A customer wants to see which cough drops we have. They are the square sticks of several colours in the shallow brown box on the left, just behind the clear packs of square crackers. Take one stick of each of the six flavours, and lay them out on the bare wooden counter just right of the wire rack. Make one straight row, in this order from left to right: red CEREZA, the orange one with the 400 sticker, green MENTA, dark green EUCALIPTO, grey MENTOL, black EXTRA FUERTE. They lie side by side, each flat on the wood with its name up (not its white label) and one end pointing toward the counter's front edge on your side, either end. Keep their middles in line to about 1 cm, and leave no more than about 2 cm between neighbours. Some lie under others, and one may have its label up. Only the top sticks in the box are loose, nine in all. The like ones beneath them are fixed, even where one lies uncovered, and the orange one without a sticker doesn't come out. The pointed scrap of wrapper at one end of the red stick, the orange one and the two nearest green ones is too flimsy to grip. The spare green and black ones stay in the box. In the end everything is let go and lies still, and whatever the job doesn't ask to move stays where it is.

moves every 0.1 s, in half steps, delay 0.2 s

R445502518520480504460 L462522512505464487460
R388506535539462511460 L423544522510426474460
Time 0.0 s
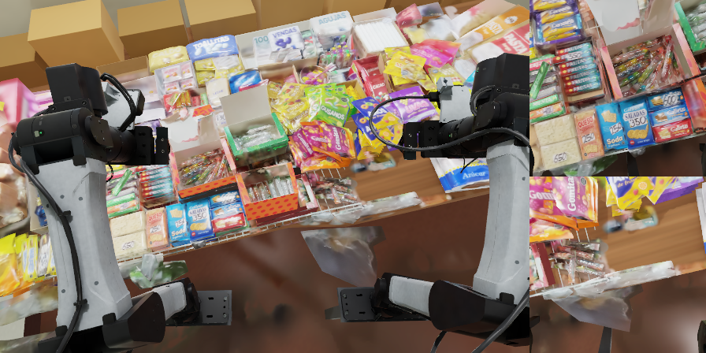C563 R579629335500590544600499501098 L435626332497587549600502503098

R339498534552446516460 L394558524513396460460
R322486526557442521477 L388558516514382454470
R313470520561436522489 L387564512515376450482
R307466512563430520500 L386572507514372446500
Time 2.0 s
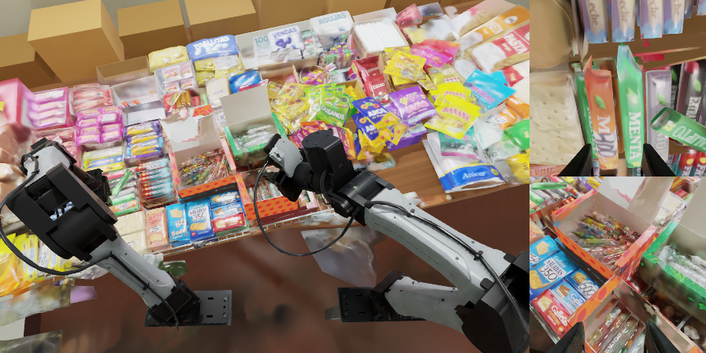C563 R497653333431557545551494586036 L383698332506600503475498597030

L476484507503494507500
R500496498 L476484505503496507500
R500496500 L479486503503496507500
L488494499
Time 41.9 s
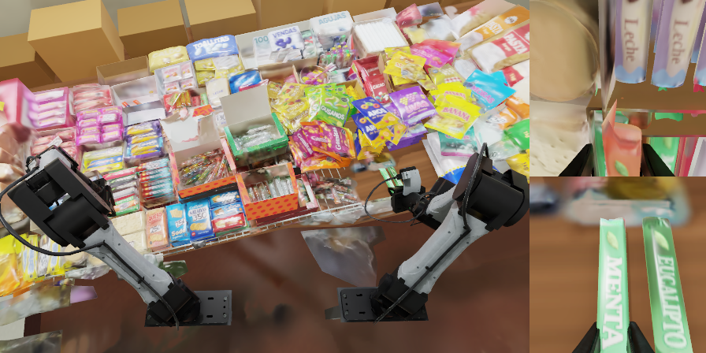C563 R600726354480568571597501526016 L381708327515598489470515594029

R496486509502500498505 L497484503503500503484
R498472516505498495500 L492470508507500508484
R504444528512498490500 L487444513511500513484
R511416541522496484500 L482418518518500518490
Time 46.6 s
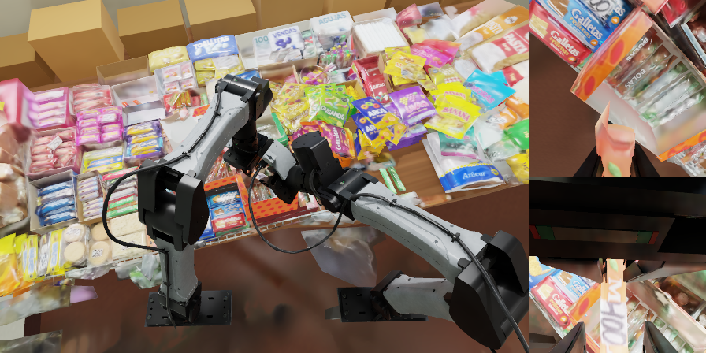C563 R496663334435566539551499586035 L486668340503599485549512586017

R502522498493500494500
R502520498495500495500
R502518498495500495500
R502520498495500495500
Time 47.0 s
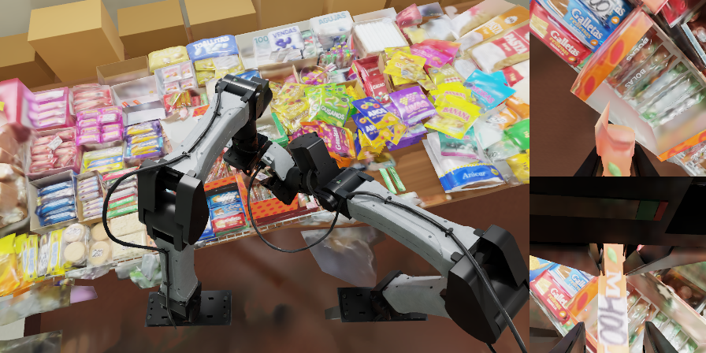C563 R496665334436567538552500586035 L486668340503599485549512586017

R502516498
R500508498
hold
R500500500
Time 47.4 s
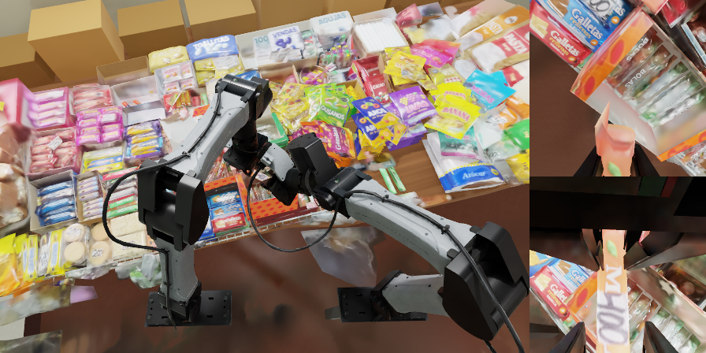C563 R496667334437569537552501586035 L486668340503599485549512586017

R500498500500500502465
R500500500500500502465 L500502500
R500500500500500500484
R500500500502500500484
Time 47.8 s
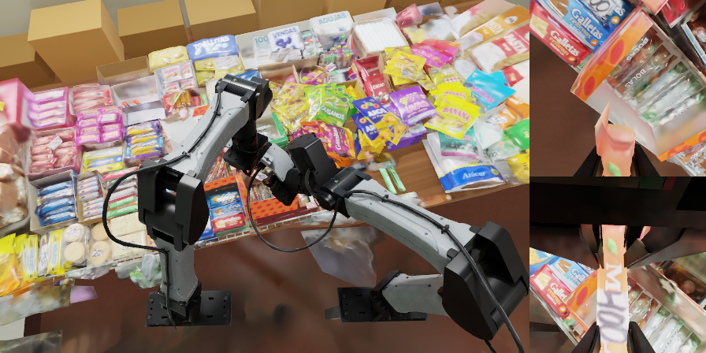C563 R496667334438569537552501586017 L486668340503599485549512586017

R500500502502500500484 L500500500500500500524
L500500500500498500524
R535498489504500501490 L478476526508500500518
R570496479510500500490 L454454551515500497500
R619494492522508501490 L392468570527494500500
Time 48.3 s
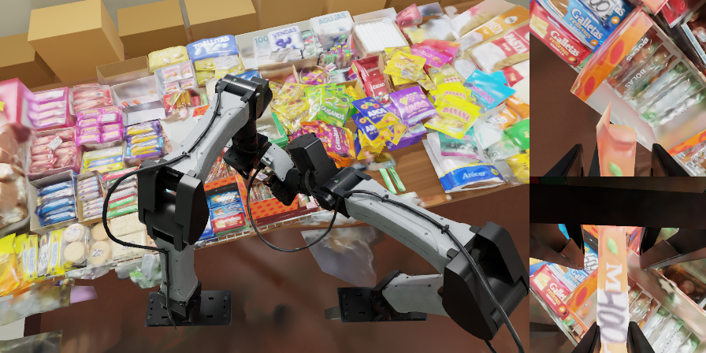C563 R496667334438569537552501586017 L486668340503599485549511586040

R646486516534516502490 L342496574533486501500
R653466548552522505490 L311514558532482505500
R649448566564522508490 L305508539528482504500
R661444567565528504490 L309506521524478503491
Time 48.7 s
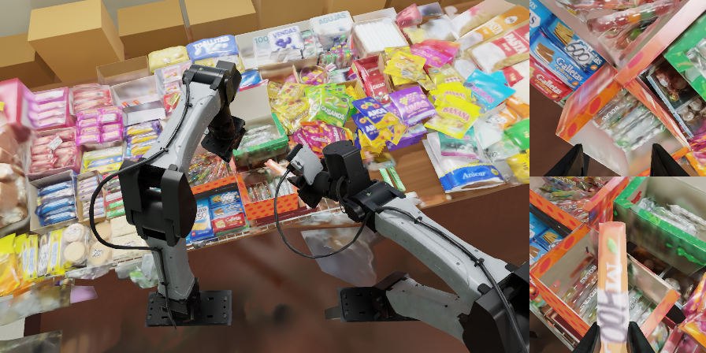C563 R519664338442559557563488577017 L465667354505600501539497592040

R673454559558534498490 L314510508518474504491
R672510536536536496490 L318514499512468501500
R664560518516534493490 L324516498513466499500
R651614513493530496490 L324522508515462497500
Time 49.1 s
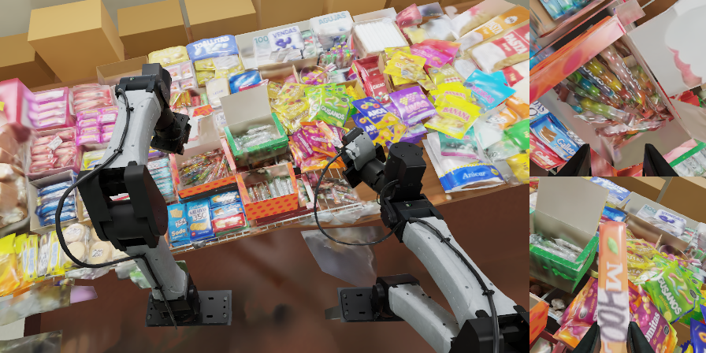C563 R550652353460529587580465548017 L432670359502599513520487597032

R644638518480528500490 L323530522517460498500
R620662512470522508490 L324534526515462497500
R601674506462518512490 L327526521515464497500
R575694492455514519490 L356548486502468490500
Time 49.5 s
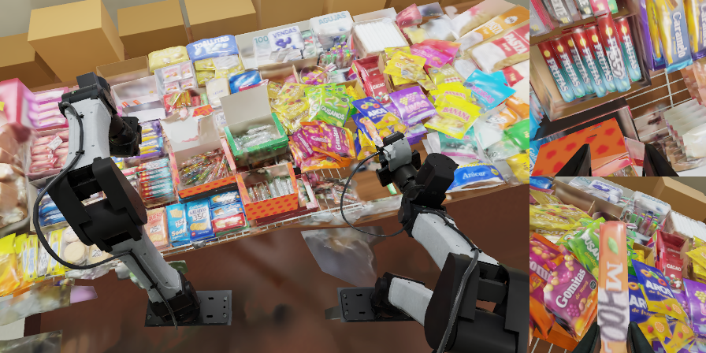C563 R577670359480534592589466531017 L400675361496598520495480598032

R566692488454514521490 L383574456489472483500
R563674493460512522490 L409590476487480483500
R562664495465512521490 L420592511492488488500
R539600498480506514490 L449594526496496489500
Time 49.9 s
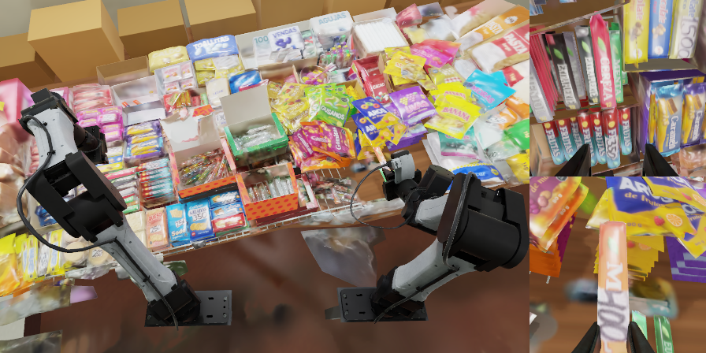C563 R589706357484558580595487528017 L377686356498599515475485596032

R517540498494502507490 L476596517494500489500
R504496501 L490562506496500491500
R504492501 L491526502
R502494498 L491498504
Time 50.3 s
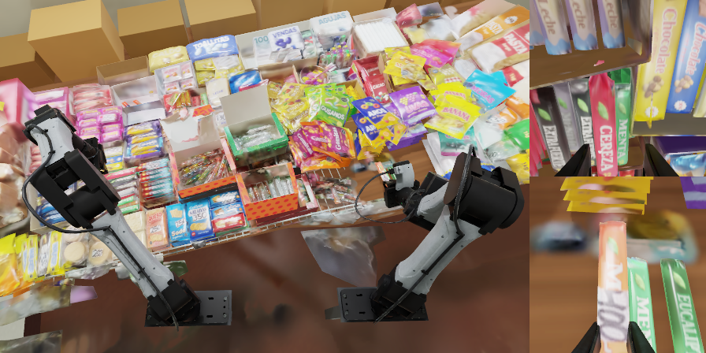C563 R594719357485565575597494525017 L372703359503600509473493596032

R502494498 L491488504506500499500
R500496498 L494492501
L494492501
L494494501
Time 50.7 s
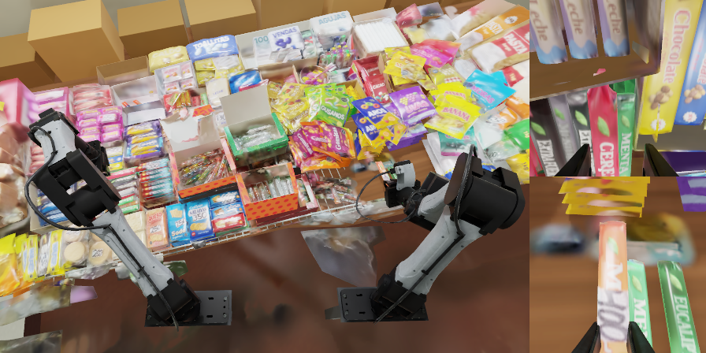C563 R594718357484564575597495525017 L371704360504600509473492596032

L496494501
L498496502
hold
hold
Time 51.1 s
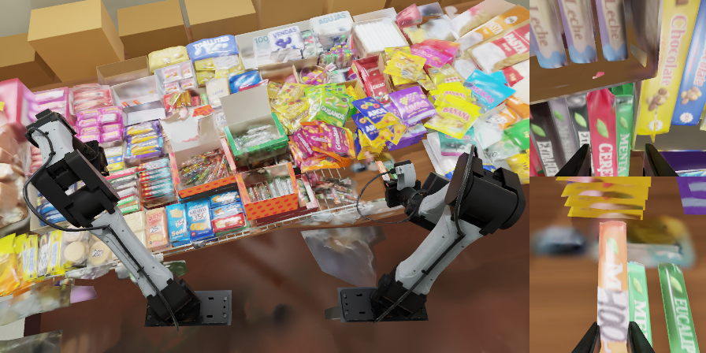C563 R594718357483563576597495526017 L370703360504599510473491596032

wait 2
R494520489493500503490 L505514497497500497500
R490540481489500506490 L512532492493500494500
R485552474484500507490 L515546489492500492500
R486554472484500509490 L518560485488500491500
R490538479489500506490 L518558485488500491500
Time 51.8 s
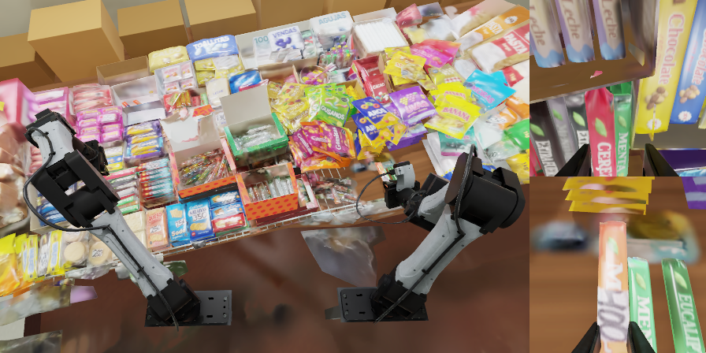C563 R593722355482565573597498526017 L371704360505599510473491596032

R491528484491500504490 L518550485490500492500
R494518490493500503490 L515534489493500494500
R495512493 L512526490493500494500
R495512493 L513526489493500494500
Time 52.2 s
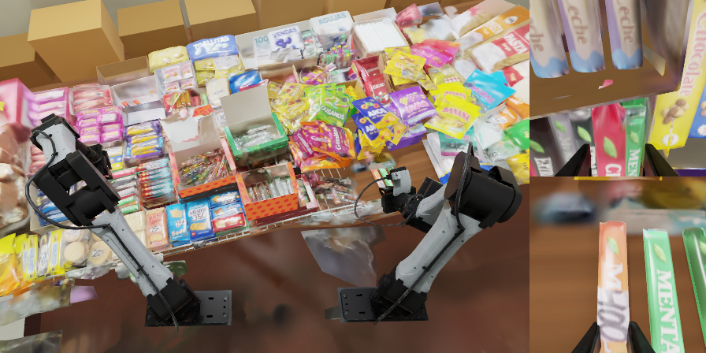C563 R592725354481568571597500526017 L371708359507599508473495596032

R497510493 L512524490495500495500
R497510495 L510524492495500497500
R498506498 L512522490495500495500
R498506498 L512520492495500497500
R500504500 L510514494
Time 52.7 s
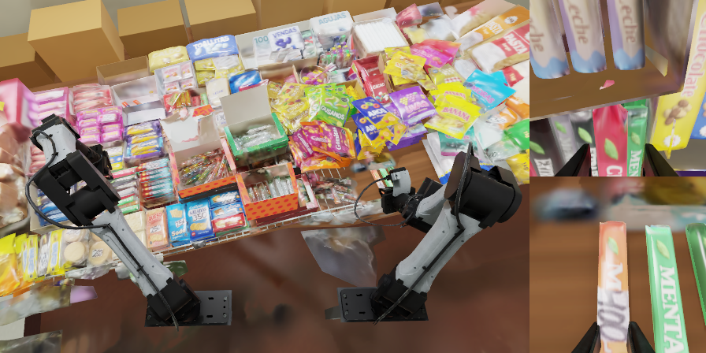C563 R592726353480568570597501526017 L372709358508599507473496596032

R498504500500500500514 L504506499498500500469
R498502502500498500508 L502502502500500500469
R496490509503498497505 L501486506502500502483
R498476518507496495500 L500470510505500505483
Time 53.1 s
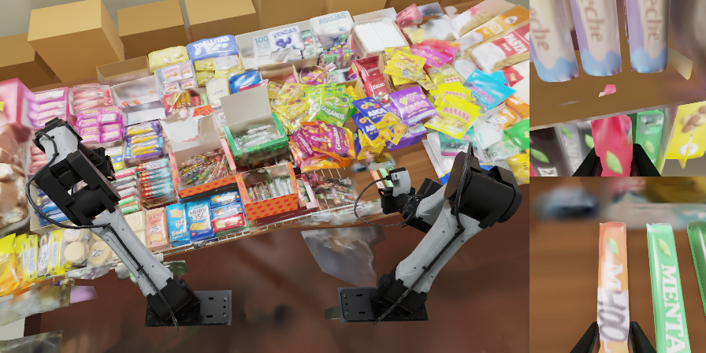C563 R592726353480568570597501526027 L373711357510599506473497596018

R503446531516496491500 L498444518510502508483
R511416543523496487500 L498420526513502513490
R500400516510498494500 L497396530519504516490
R482402478491502504500 L498374536522504519490
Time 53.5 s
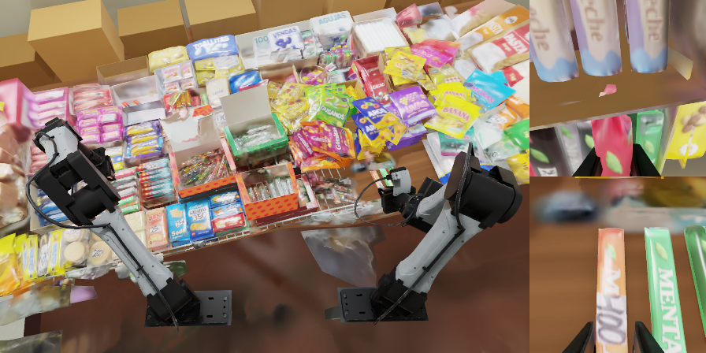C563 R593722355482566573596498526024 L373711358510599506473497596018

R452404428475508511500 L518358494517506516490
R430410392464512513500 L538356449510506512490
R427400396472516506512 L568362425504510509490
R440388421485520495512 L584372424504516509490
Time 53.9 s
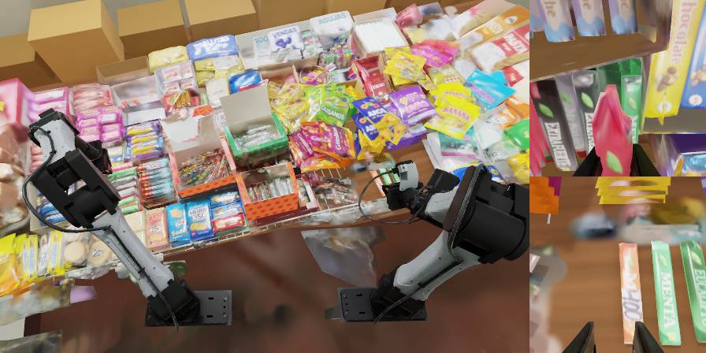C563 R586707343476576561596511524024 L377698356507599509475492596018

R436362474518508485506 L614394439503518507490
R426346510539494482500 L639414453499518504490
R407356524544482487500 L660434470495522503490
R391368529539476492500 L665446477496522501490
